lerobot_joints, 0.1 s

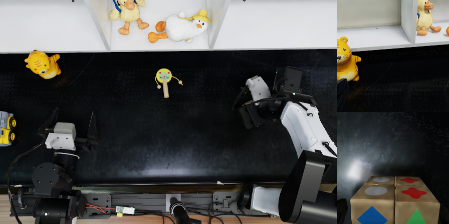R joints -12 89 46 -35 -9 -38, 280 -286 23, 21 12 -97, 43 -90 -1, 84. L joints -4 -2 -1 -5 2 3, 240 226 151, 99 -10 -8, -11 -99 -5, 92. Camera 66 -3 881, 24 -2 -97, -1 -100 2
{"right_j1.pos": -12.1, "right_j2.pos": 89.5, "right_j3.pos": 45.8, "right_j4.pos": -35.3, "right_j5.pos": -9.4, "right_j6.pos": -37.9, "right_grip.pos": 91, "left_j1.pos": -3.9, "left_j2.pos": -1.8, "left_j3.pos": -0.7, "left_j4.pos": -5.4, "left_j5.pos": 1.6, "left_j6.pos": 3.2, "left_grip.pos": 100}

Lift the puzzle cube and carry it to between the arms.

{"right_j1.pos": -12.1, "right_j2.pos": 89.5, "right_j3.pos": 45.7, "right_j4.pos": -35.3, "right_j5.pos": -9.4, "right_j6.pos": -37.7, "right_grip.pos": 87, "left_j1.pos": -3.9, "left_j2.pos": -1.8, "left_j3.pos": -0.7, "left_j4.pos": -5.4, "left_j5.pos": 1.6, "left_j6.pos": 3.2, "left_grip.pos": 100}
